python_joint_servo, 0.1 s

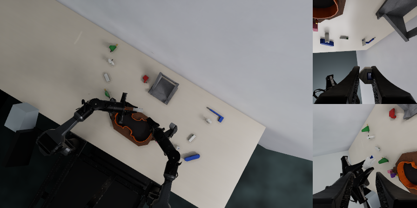R joints 12 93 -68 77 49 -3, 375 -53 278, 38 84 -38, -25 -30 -92, 36. L joints -14 99 -71 -67 47 -79, 388 57 231, 35 -76 -54, 93 34 13, 20. Camera 399 -84 1314, 7 5 -100, 50 -86 -1
right.servo_j([0.204, 1.626, -1.192, 1.340, 0.857, -0.046])
right.gripper.move(0.036)
left.servo_j([-0.241, 1.729, -1.234, -1.175, 0.819, -1.381])
left.gripper.move(0.020)

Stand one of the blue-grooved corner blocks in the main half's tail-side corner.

right.servo_j([0.204, 1.631, -1.196, 1.341, 0.875, -0.044])
left.servo_j([-0.247, 1.694, -1.202, -1.282, 0.847, -1.532])
left.gripper.move(0.000)
